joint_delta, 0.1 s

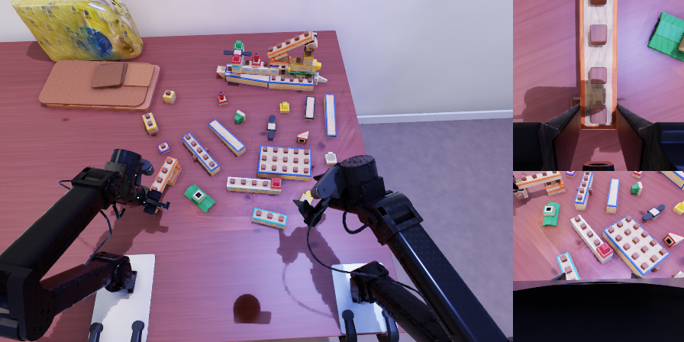R joints 24 49 44 -43 -19 -19, 205 -152 165, 45 55 -70, 78 -63 0, 81. L joints -9 65 37 -48 2 8, 206 268 60, 25 -6 -97, -29 -96 -1, 31. Camera -110 -43 851, 47 2 -88, 4 -100 0

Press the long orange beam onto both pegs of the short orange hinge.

R500500500500500500501 L500504492513504501469
